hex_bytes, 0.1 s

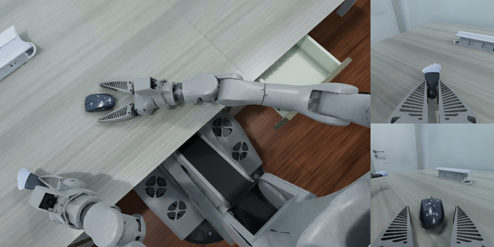R -260 802 295, -97 25 -4, -4 0 100, 107. L -386 743 34, -77 57 27, 33 0 95, 24. Camera 816, 0 96 27, 100 0 0

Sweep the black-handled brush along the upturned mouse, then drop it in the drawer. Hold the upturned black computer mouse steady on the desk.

8008008008008008001FA800800800800800800FFF
